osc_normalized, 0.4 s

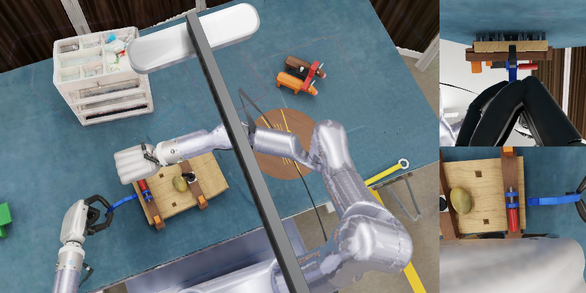R 383 129 106, -5 1 -100, -1 100 1, 24, tips -13 98 111, -31 115 141, -31 74 86, -43 74 67, -58 71 57. L 329 224 74, 10 -96 -26, 100 9 2, 8, tips 17 99 108, 43 104 136, 34 77 77, 47 83 63, 62 81 51. Camera -24 59 1262, 33 -12 -94, -35 -94 0

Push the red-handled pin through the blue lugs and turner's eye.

[0.000, -0.001, -0.066, -0.028, -0.096, 0.111, 0.38, 0.000, 0.000, 0.000, 0.000, 0.000, 0.000, 0.000, 0.000, 0.000, 0.000, 0.000, 0.000, 0.000, 0.000, 0.000, 0.000, 0.000, 0.000, 0.001, 0.003, -0.003, 1.00, 0.000, 0.000, 0.000, 0.000, 0.000, 0.000, 0.000, 0.000, 0.000, 0.000, 0.000, 0.000, 0.000, 0.000, 0.000]
